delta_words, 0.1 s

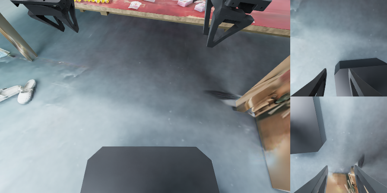R 153 163 260, -9 100 0, 8 0 100, 45. L -208 179 324, 2 97 26, 100 0 -9, 38. Base. Camera 275, 0 86 51, 100 -1 0

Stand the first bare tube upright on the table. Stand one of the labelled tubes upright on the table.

R right 0 close 1 L right 0 tipaway 0 close 1 B510499500
